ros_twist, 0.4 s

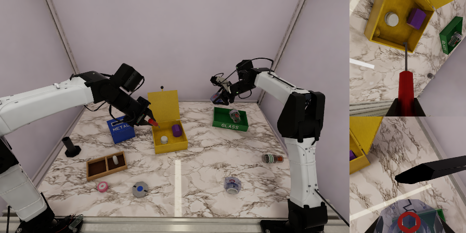R 538 -219 176, 36 61 -70, 92 -37 15, 61. L 298 84 225, 25 -55 -80, 59 -56 58, 18. Camera -163 4 643, 76 -1 -65, 0 -100 2

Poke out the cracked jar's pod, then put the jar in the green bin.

right_twist: {linear: {x: 0.032, y: -0.066, z: -0.055}, angular: {x: -0.09, y: 0.14, z: -0.35}}
right_gripper: {position: 0.020}
left_twist: {linear: {x: 0.000, y: 0.000, z: 0.000}, angular: {x: 0.00, y: 0.00, z: 0.00}}
left_gripper: {position: 0.000}
